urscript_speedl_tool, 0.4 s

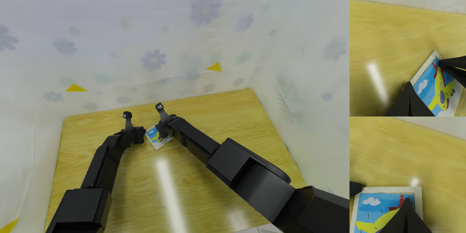R -58 660 333, -42 79 46, 80 8 60, 0. L -139 662 302, 42 69 59, 90 -42 -13, 0. Base. Camera 678, 0 87 50, 100 -1 0

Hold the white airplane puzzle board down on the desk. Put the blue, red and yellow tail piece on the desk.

speedl(in_tool([0.009, 0.001, -0.001, 0.00, 0.02, -0.01]), a=5) # right
rq_move(255) # right
speedl(in_tool([0.001, 0.000, 0.001, -0.01, 0.00, 0.01]), a=5) # left
rq_move(255) # left
set_base([0.000, 0.000, 0.000])
